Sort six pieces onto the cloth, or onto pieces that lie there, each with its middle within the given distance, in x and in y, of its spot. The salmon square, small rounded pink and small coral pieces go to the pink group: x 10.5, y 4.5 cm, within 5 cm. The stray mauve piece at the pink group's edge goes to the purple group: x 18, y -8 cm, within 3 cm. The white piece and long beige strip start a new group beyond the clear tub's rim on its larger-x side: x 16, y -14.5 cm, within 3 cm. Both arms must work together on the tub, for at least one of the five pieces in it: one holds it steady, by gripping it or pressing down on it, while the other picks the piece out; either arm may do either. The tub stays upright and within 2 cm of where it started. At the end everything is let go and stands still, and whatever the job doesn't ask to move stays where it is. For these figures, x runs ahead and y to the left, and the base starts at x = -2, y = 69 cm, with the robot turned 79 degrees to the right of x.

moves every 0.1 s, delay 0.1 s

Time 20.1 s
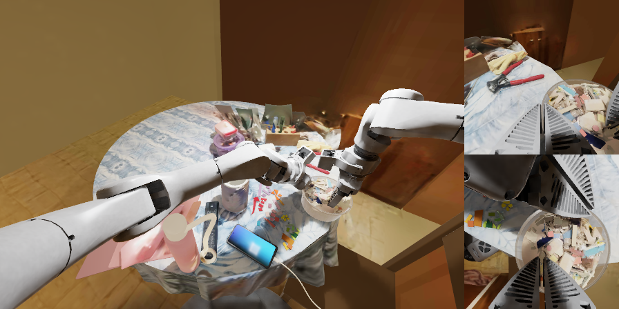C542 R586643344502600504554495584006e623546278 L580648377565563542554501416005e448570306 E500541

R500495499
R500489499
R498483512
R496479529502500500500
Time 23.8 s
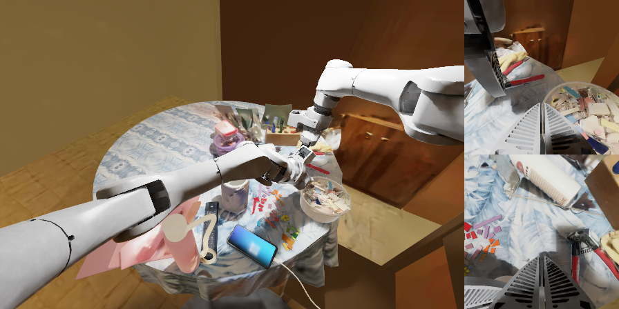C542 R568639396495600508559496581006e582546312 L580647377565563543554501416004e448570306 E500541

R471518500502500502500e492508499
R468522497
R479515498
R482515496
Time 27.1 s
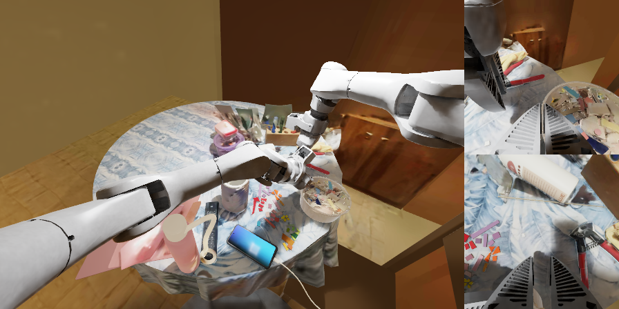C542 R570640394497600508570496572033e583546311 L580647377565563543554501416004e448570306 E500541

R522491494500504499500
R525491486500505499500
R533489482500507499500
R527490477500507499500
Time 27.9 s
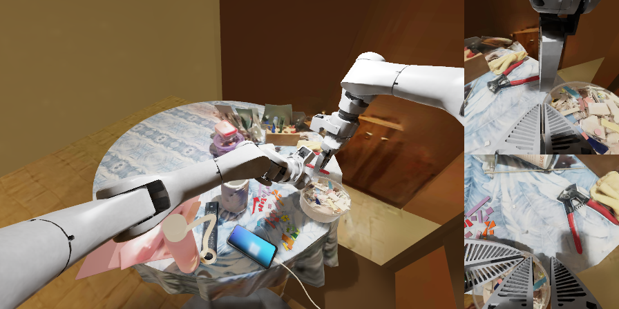C542 R587635379501600506580496560033e603542302 L580647377565563543554501416004e448570306 E500541

R512503462498507499500
R511498478500504499500
R508494489501503499500
R505499485500504499500e511488491
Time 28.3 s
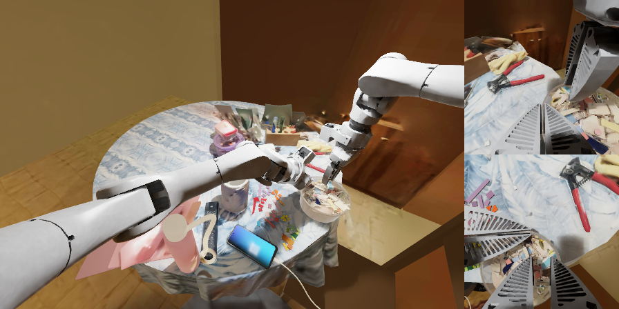C542 R591637366502600504584496554033e611540295 L580647377565563543554501416004e448570306 E500541

R505500485500504499500
R503497492502503499500
R502499492501503500500
R503499492
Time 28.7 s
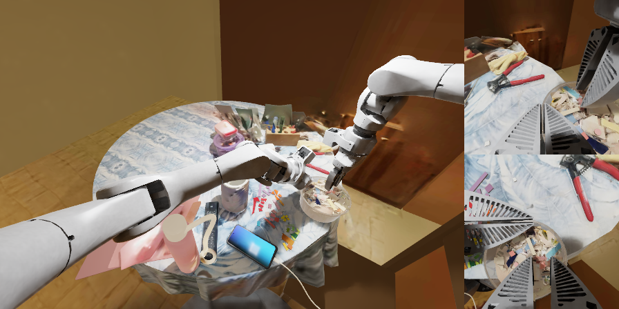C542 R592637360503600503587496550033e615537292 L580647377565563543554501416004e448570306 E500541

R503500492e504490496
R502500494500501499500e503487497
R500496505
R498498507
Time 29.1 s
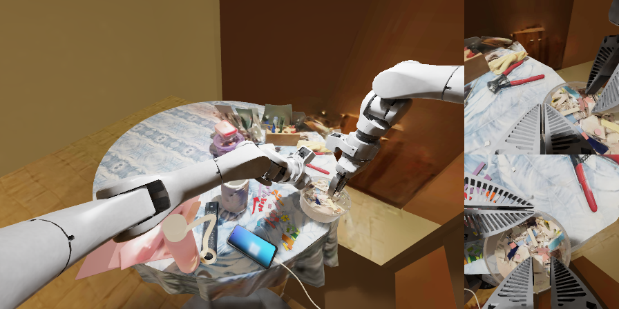C542 R593638357504600502587495549033e617535290 L580647377565563543554501416004e448570306 E500541

R499503503
R499504502e499490501
R499504501e499490501
R497494509
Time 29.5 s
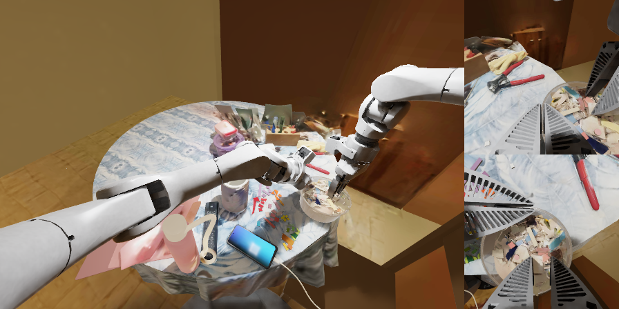C542 R593641356505600501587495549033e617534290 L580647377565563543554501416004e448570306 E500541

R497495507
R499497504
R499497503
R499498503
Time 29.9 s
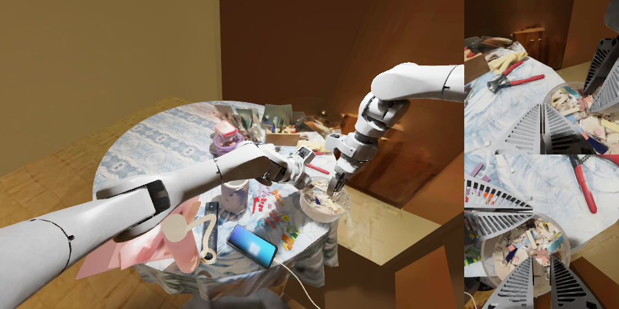C542 R593640357504600503587495549033e616533291 L580647377565563543554501416004e448570306 E500541

R499499502
hold
L500499500500500500520
L500498500500500500520
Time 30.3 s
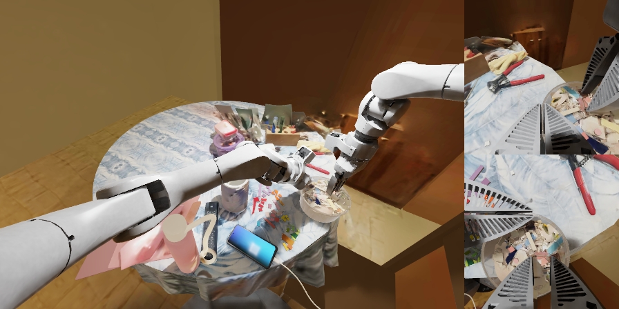C542 R593640358504600503587495549033e616532291 L580647377565563543554501416008e448570306 E500541

L500493500500500500512
L501489499
L501485499
L501484499
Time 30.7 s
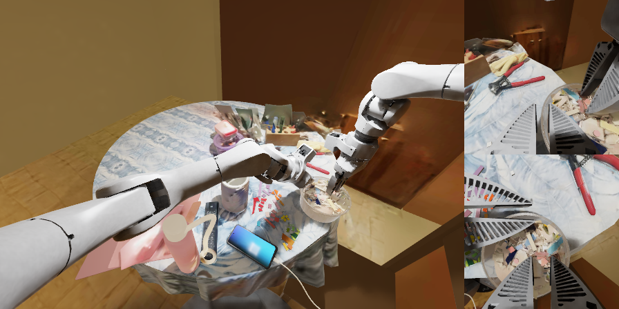C542 R593640358504600503587495549033e616532291 L580645377565563543554501416023e448570306 E500541

L500483499
L500489499
L500495499
hold
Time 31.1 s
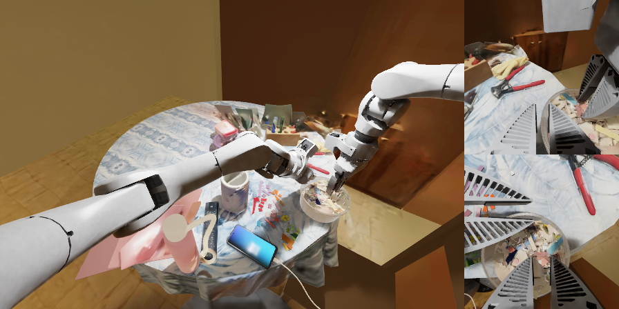C542 R593640358504600503587495549033e616532291 L580640377565563543554501416023e447569307 E500541

hold
hold
hold
L495494506501499499500e495500499
L478480521504497498500e482499499
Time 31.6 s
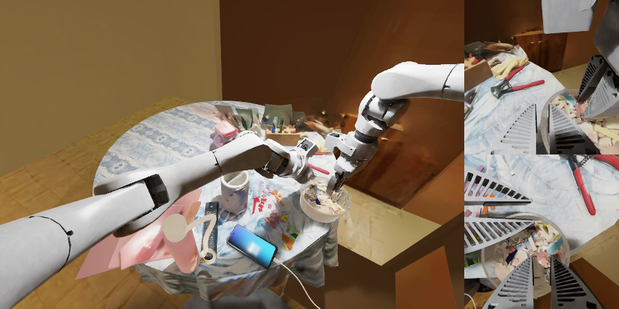C542 R593640358504600503587495549033e616532291 L579639378565563543555501416023e444568307 E500541

L455461539508494498500e464496499
L432444553512491498500e450492496
L417430556516490499500e441488492
L409420551518491501500e437484487
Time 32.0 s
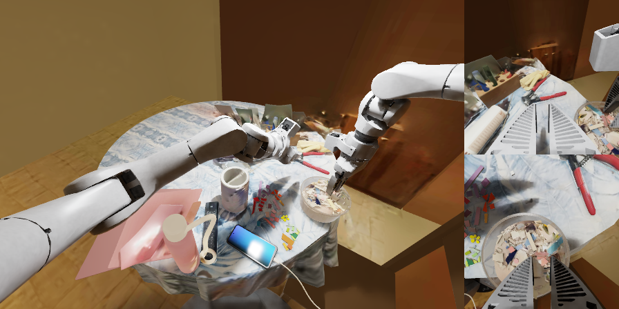C542 R593640358504600503587495549033e616532291 L557616397562552559564511424023e429565305 E500541

L409418540519492503500e440481483
L418424529518492504500e447480481
L435440516515494504500e459482483
L460462507510497503500e474488487
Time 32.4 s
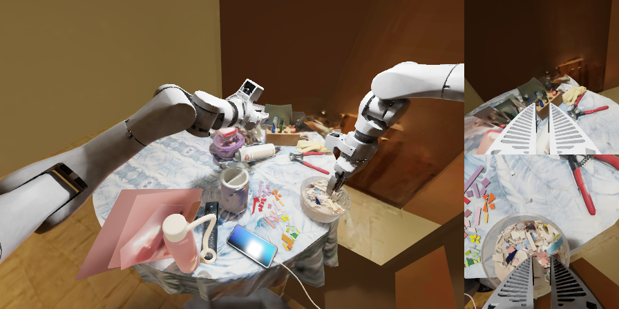C542 R593640358504600503587495549033e616532291 L528587410555539574570528434023e411560301 E500541

L483486502504499502500e489494494
L495498500
hold
hold
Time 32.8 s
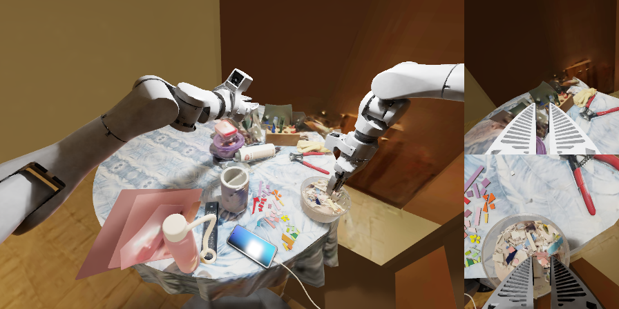C542 R593640358504600503587495549033e616532291 L521581411552536577570533437023e405557298 E500541

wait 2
R501502500
R501504500
R502506500
R502507498e499492502
R502506497e498489502
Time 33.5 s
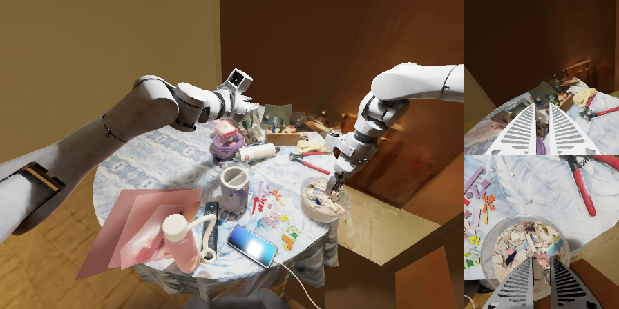C542 R593641358504600503587495548033e616532291 L521581411552536577570533437023e405557298 E500541

R499498506
R499499505
hold
hold
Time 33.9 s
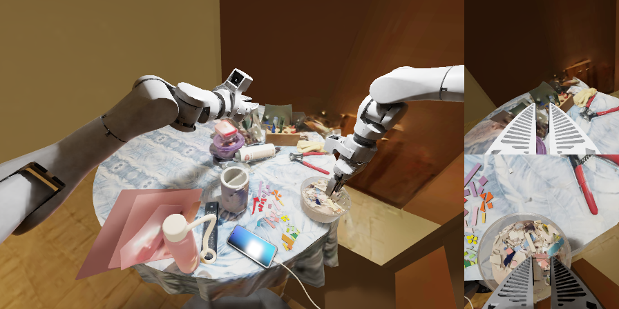C542 R593642358504600503587495548033e616530292 L521581411552536577570533437023e405557298 E500541

hold
R501501499499500500495
R501502499499500500495
R502502499500499500495
R501502498500499500495
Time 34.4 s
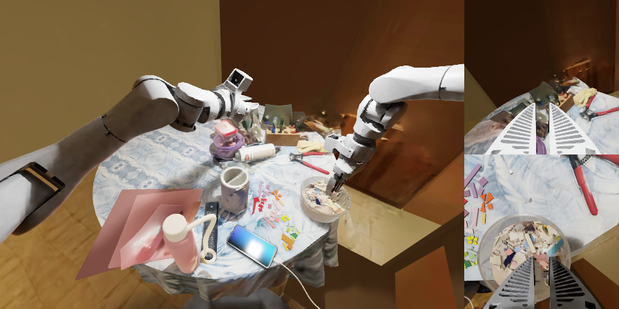C542 R593642358504600503587495549028e616530292 L521581411552536577570533437023e405557298 E500541

R500501498500500500495e500496500
R500500499500500500495
R501499500500500500495
R501500500500500500495
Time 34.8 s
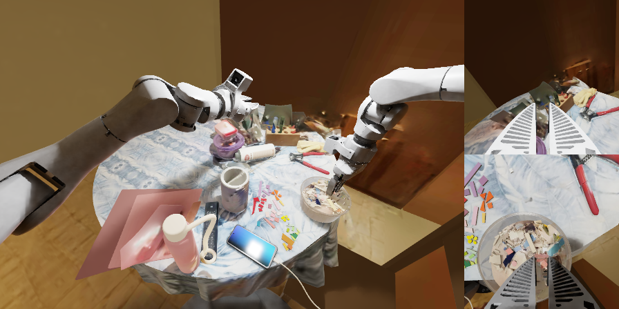C542 R593643358503600503587496549020e616529292 L521581411552536577570533437023e405557298 E500541

R501500499500500500495
R501500500500500500495
R500500500500500500495
R500500500500500500495
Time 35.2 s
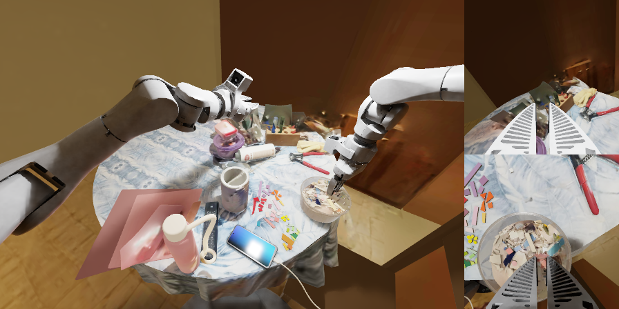C542 R593643358503600503587496549017e616529292 L521581411552536577570533437023e405557298 E500541

R500494500500500500495
R500488500500500500508
R490480495
R479475490501500501500
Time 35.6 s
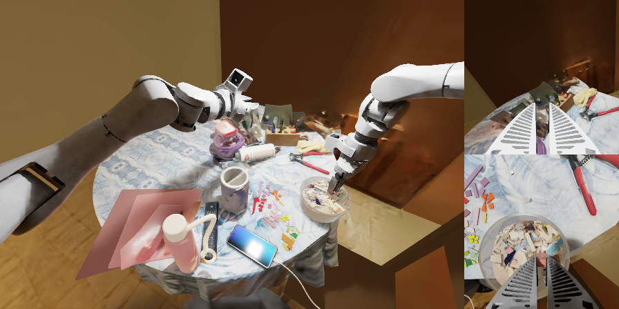C542 R592640357503600503587496549017e616527291 L521581411552536577570533437023e405557298 E500541

R471480488e504482494
R469487486502500501500e503483495
R468489492504499501500
R467492491503499501500
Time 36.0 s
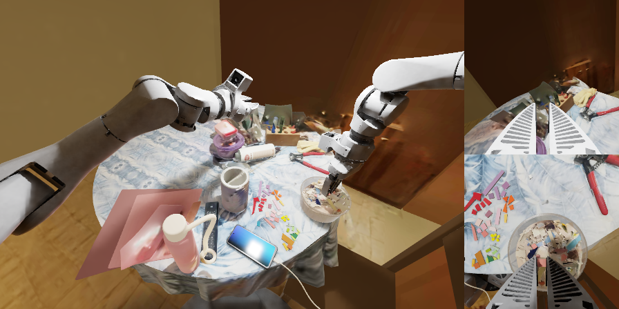C542 R580634352502600505587496549017e617523290 L521581411552536577570533437023e405557298 E500541

R467498486502500501500
R468499487
R468502487
R467504487502500501500
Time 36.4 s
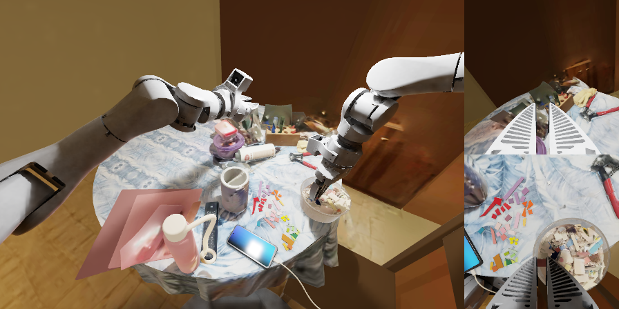C542 R567634346501600507587496548017e617522290 L521581411552536577570533437023e405557298 E500541

R467506487
R468509486502499501500
R468514485
R470516483
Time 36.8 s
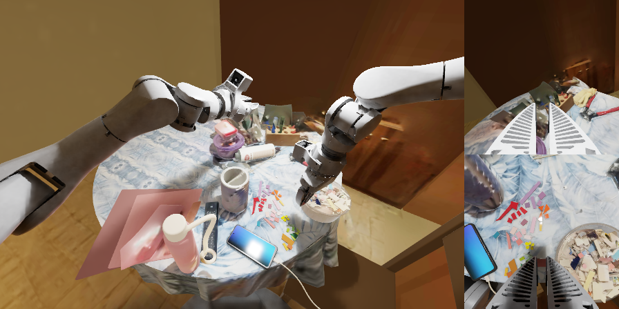C542 R555637341500600510587495549017e616522292 L521581411552536577570533437023e405557298 E500541

R472520485501500501500
R474524485
R476525485
R486516489
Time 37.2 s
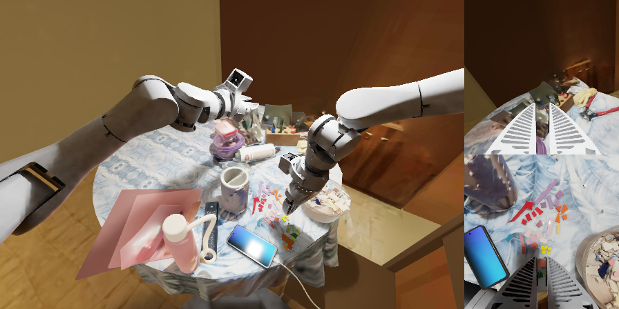C542 R545645337499599511587495548017e613525295 L521581411552536577570533437023e405557298 E500541

R491516492500500501500e498512501
R494517495e499513500
R494518496
R494514498
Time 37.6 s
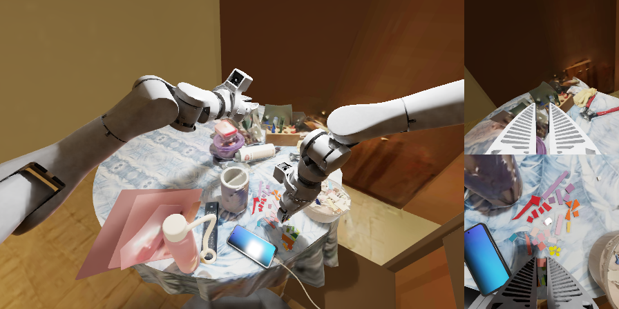C542 R543652335499599511588496548017e612529296 L521581411552536577570533437023e405557298 E500541

R495511499
R495509499
R495507499
R496505499
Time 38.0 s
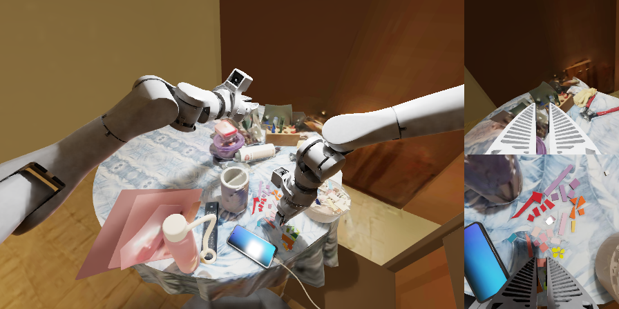C542 R542655334499599511588495548017e611532297 L521581411552536577570533437023e405557298 E500541

R497505500
R497506500
R497506500
R498505499
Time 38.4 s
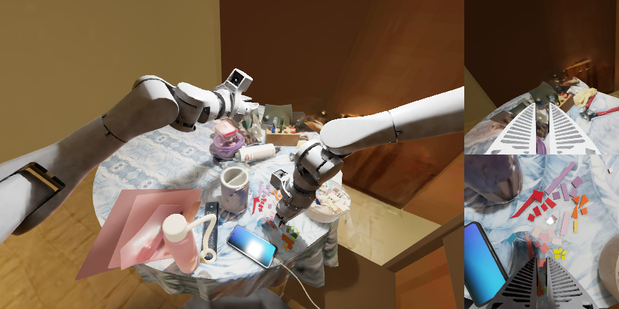C542 R542657334499599511587495548017e611533297 L521581411552536577570533437023e405557298 E500541

R498503499
R498501499
hold
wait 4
R499494501501500500514
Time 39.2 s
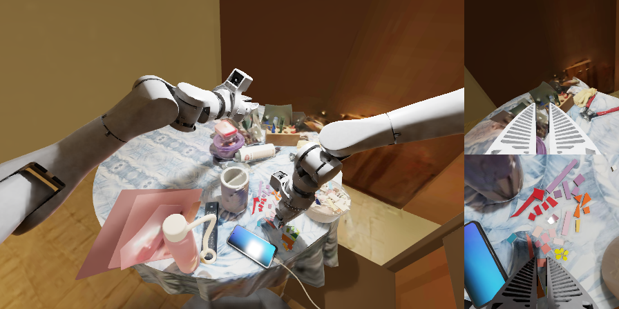C542 R542658334499599511587496548017e610533297 L521581411552536577570533437023e405557298 E500541

R499488501501500500508
R503472504500499500500
R508460507500497500500
R519456516500493499500
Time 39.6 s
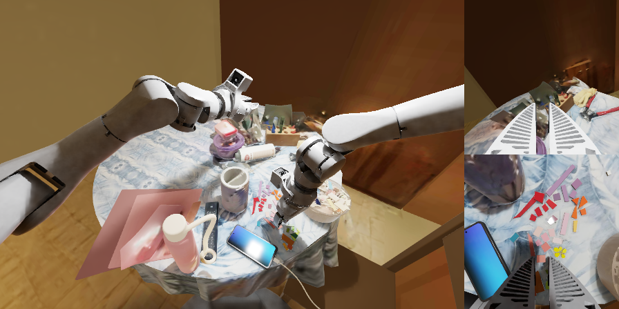C542 R543650335498599511587496550025e612529296 L521581411552536577570533437023e405557298 E500541

R529457522499491498500
R534467526499491498500
R533477524499493498500e503496496
R532483520499494498500e502499497
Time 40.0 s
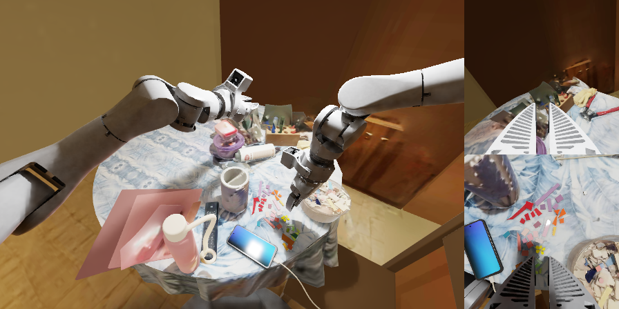C542 R553637344499599510580495560025e613523295 L521581411552536577570533437023e405557298 E500541

R532490517498494498500
R532492517498494498500
R532492520498494499500
R520496509498497499500
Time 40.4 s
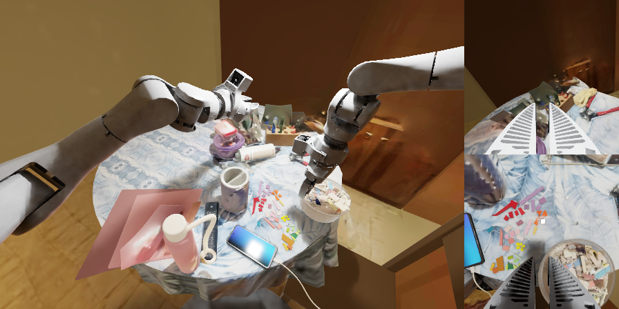C542 R564634351500600509574495567025e614523294 L521581411552536577570533437023e405557298 E500541

R520500508498497499500e497491502
R526502514498494499500e496489503
R528497524500494499500
R516496517500496499500
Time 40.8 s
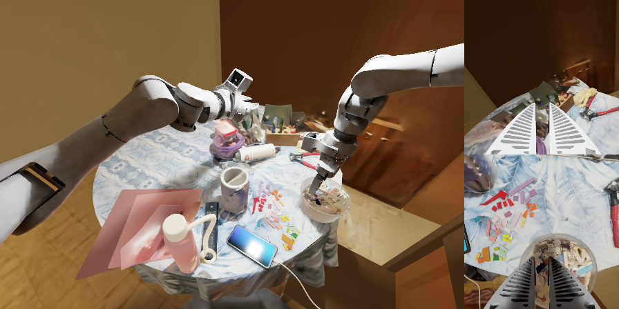C542 R575635357500600505569496572025e613521295 L521581411552536577570533437023e405557298 E500541

R513503511500496499500
R513507510500496499500
R513508509499496499500
R510508506499497499500
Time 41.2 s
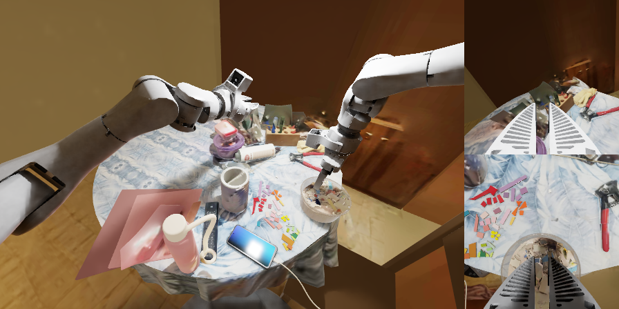C542 R579636361501600505565495576025e612520296 L521581411552536577570533437023e405557298 E500541

R508507504499497499500
R508507502
R506505502
R505504501499499500500
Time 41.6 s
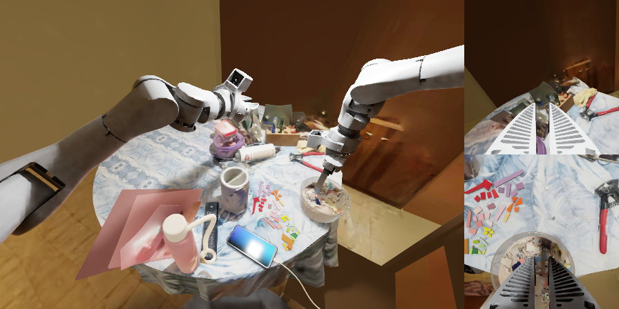C542 R582639363502600504563495578025e610521297 L521581411552536577570533437023e405557298 E500541

R503505500
R502506499
R502507498
R502506499
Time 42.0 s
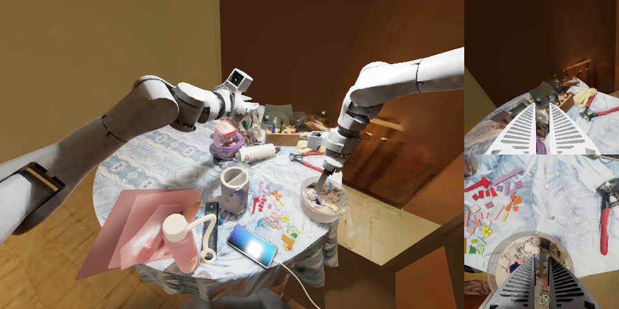C542 R582640364501600504562496579025e610522298 L521581411552536577570533437023e405557298 E500541

R502504499
R502502500
hold
hold
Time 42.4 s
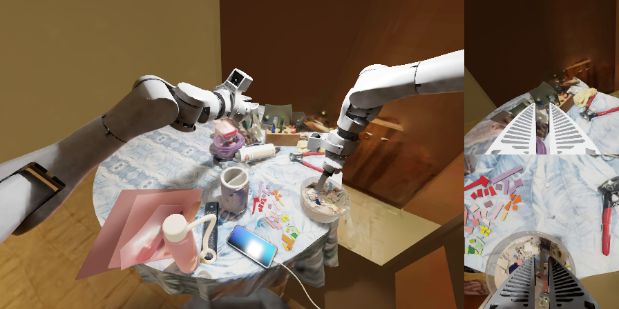C542 R583642363502600504562496579025e610523298 L521581411552536577570533437023e405557298 E500541

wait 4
R501502499500500500495
R501505498500500500495
R501504498500500499495
R500502499500500500495
R500501499500500500495
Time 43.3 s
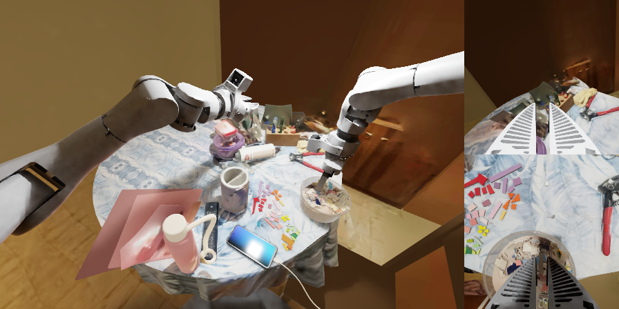C542 R583643364502600504562496579018e610523298 L521581411552536577570533437023e405557298 E500541

R500501498500500500495
R500501498500500500495
R500500498500500500495
R500500498500500500495
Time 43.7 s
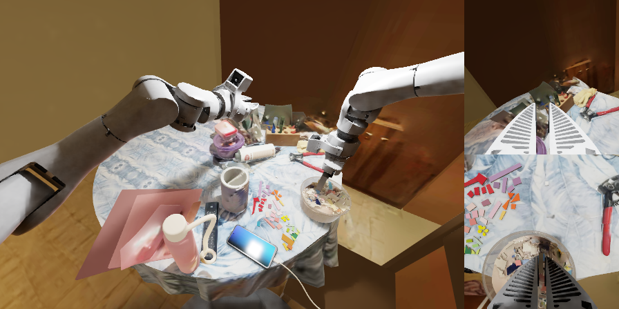C542 R583643363502600504561495579010e610523298 L521581411552536577570533437023e405557298 E500541

R500500499500500500495
R500500499500500500495
R500500499500501500495
R500500499500501500495
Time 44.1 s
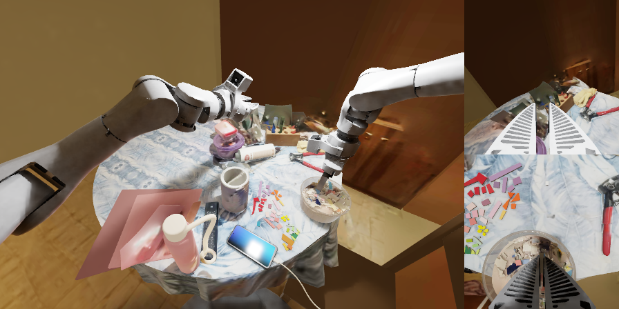C542 R583643363502600504562495579006e610523298 L521581411552536577570534437023e405557298 E500541

R500493499500500500495
R500487499499500500509
R488480508500500501500
R478475518502500502500
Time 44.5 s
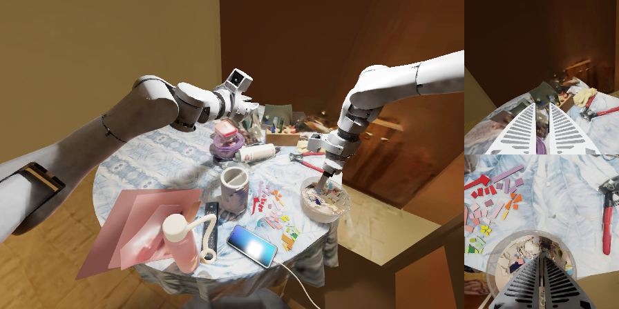C542 R582641363502600504562496579006e610522298 L521581411552536577570534437023e405557298 E500541

R469481522502500502500
R469491522502500502500
R467498520
R479501512
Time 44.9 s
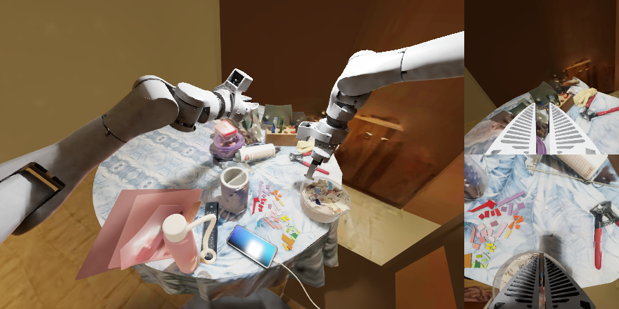C542 R572635372499600507562495579006e604521303 L521581411552535577570534437023e405557298 E500541

R478505512500500501500e485512510
R473509515501501502500e482517511
R471513516
R481510509500500501500
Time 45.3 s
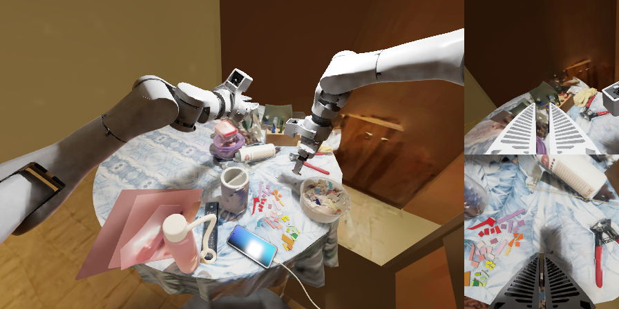C542 R561638380498600509562494578006e596526308 L521581411552535577570534437023e405557298 E500541

R480513509
R476519513500500503500
R472523514
R481517508501500502500
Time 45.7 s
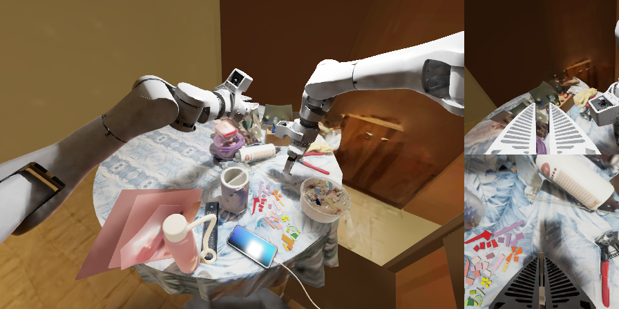C542 R555643384496599509562495578006e590531311 L521581411552535577570534437023e405557298 E500541

R487517504
R492519503
R492519502
R492516502
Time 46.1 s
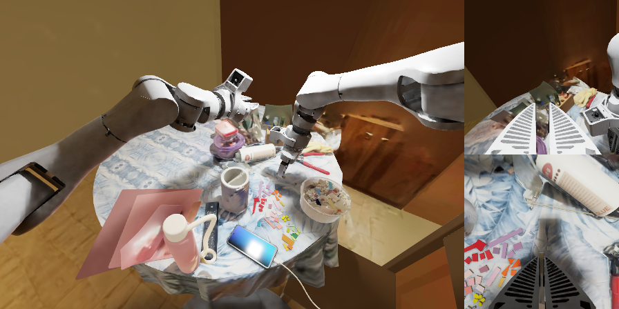C542 R551650386495599510563495578007e585537313 L521581411552535577570534437023e405557298 E500541

R493512502
R494509501
R495507500
R495506500
